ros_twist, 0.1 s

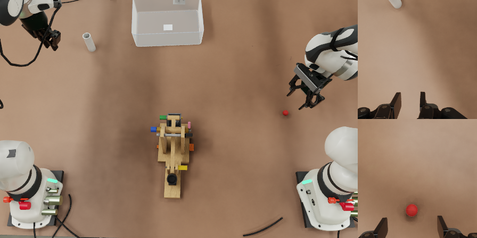R 337 -475 84, -22 36 -90, 86 52 0, 70. L 427 443 332, 0 0 -100, -41 -91 0, 30. Camera -239 -15 1154, 42 1 -91, 0 -100 -1

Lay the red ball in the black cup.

right_twist: {linear: {x: 0.014, y: 0.008, z: -0.010}, angular: {x: 0.06, y: 0.00, z: -0.01}}
right_gripper: {position: 0.069}
left_twist: {linear: {x: 0.000, y: 0.000, z: 0.000}, angular: {x: 0.00, y: 0.00, z: 0.00}}
left_gripper: {position: 0.029}
